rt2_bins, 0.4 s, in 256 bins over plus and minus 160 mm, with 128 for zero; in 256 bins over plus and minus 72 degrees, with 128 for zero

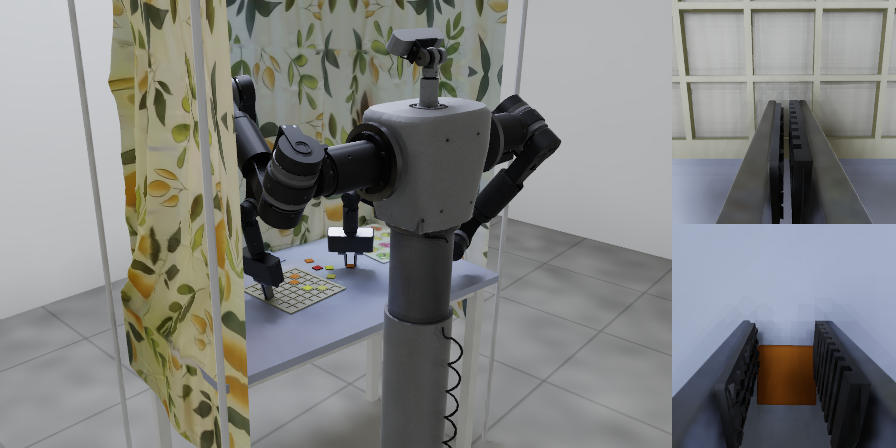R 461 -173 16, 31 -28 -91, -68 -74 0, 24. L 424 181 21, 3 -24 -97, -99 -10 0, 3. Camera -1028 1153 875, 72 -61 -34, -65 -76 0

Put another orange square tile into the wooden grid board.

0 128 129 133 128 128 128 193 128 128 128 128 128 128 251
